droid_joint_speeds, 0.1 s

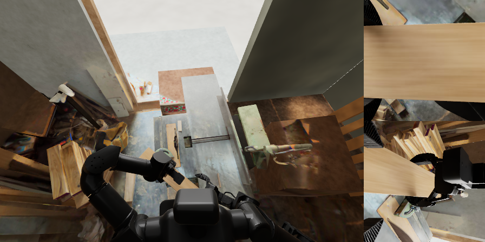R joints 50 -50 13 -167 -15 33 4, 201 -6 167, 50 76 -41, 83 -56 -1, 105. L joints -127 36 -135 -144 36 43 -39, 283 130 99, 0 0 -100, -73 68 0, 98. Camera 65 43 1181, 49 -3 -87, -8 -100 -1

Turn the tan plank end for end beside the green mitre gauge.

[-0.43, -0.04, -0.58, 0.18, -0.75, 0.12, 0.22, 0.00, -0.24, -0.07, -0.42, 0.09, -0.86, -0.96, -0.26, 0.46]
